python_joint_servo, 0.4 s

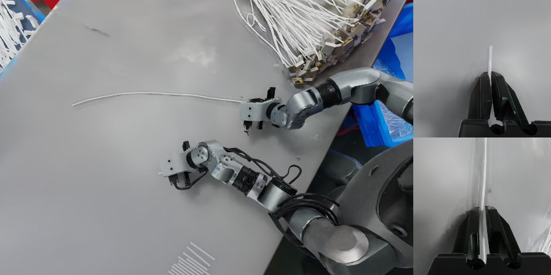R joints -65 -23 64 12 70 58 -49, 327 -62 15, 64 -9 -77, 53 -67 52, 6. L joints -51 1 28 32 -27 27 59, 362 244 11, 34 55 -77, 86 -50 3, 3. Camera 245 226 773, 14 -15 -98, -73 -68 0
right.servo_j([-1.134, -0.401, 1.124, 0.202, 1.213, 1.014, -0.859])
right.gripper.move(0.006)
left.servo_j([-0.898, 0.013, 0.489, 0.553, -0.478, 0.478, 1.036])
left.gripper.move(0.003)

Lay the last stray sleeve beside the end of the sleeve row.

right.servo_j([-1.128, -0.409, 1.133, 0.189, 1.200, 1.004, -0.856])
right.gripper.move(0.021)
left.servo_j([-0.898, 0.013, 0.481, 0.564, -0.477, 0.487, 1.043])
left.gripper.move(0.000)
